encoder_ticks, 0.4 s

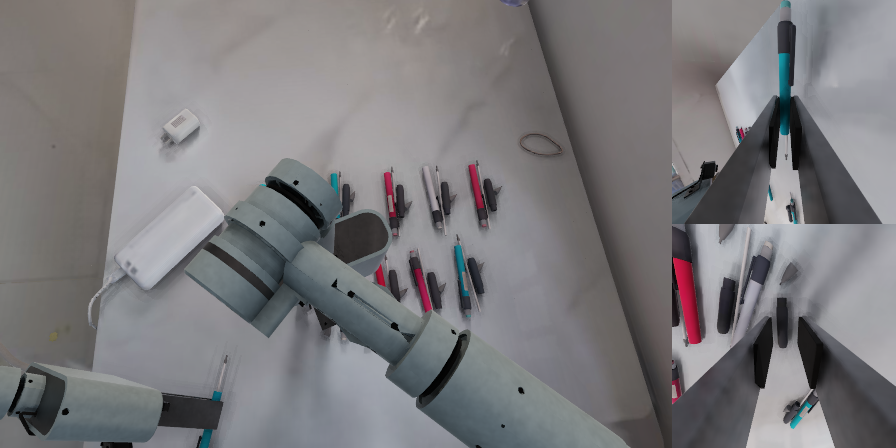R joints -6 105 -144 58 23 -93 31, 549 -58 24, -1 0 -100, -37 93 1, 24. L joints -147 -85 125 -98 -51 83 152, 409 69 40, -14 -69 -71, 13 70 -71, 9. Camera 439 -73 580, 35 -2 -94, -2 -100 2
1979,3247,414,2702,2306,989,2401,24,378,1078,3472,932,1472,2993,3773,9

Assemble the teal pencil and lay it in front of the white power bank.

1984,3235,385,2704,2327,1004,2416,24,375,1077,3474,930,1476,2991,3773,0
